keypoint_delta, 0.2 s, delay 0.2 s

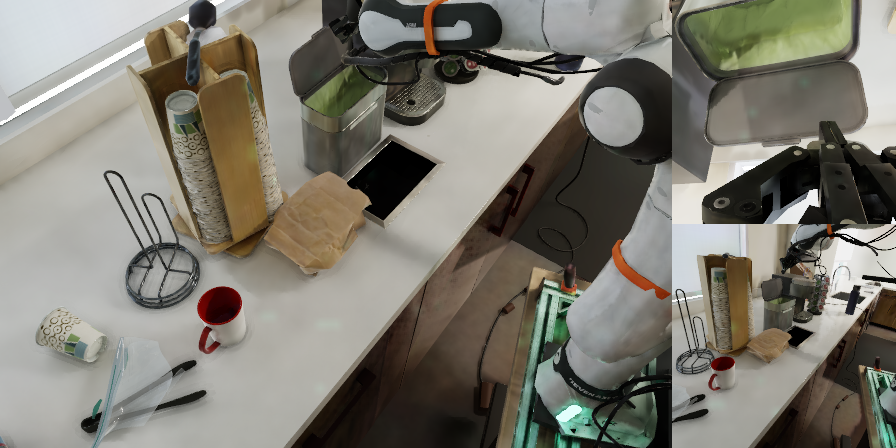R 17 626 995, -34 82 45, -79 2 -62, 0. Camera 1026, 0 79 62, 100 0 0

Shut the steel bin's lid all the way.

R501493527489496499496495505
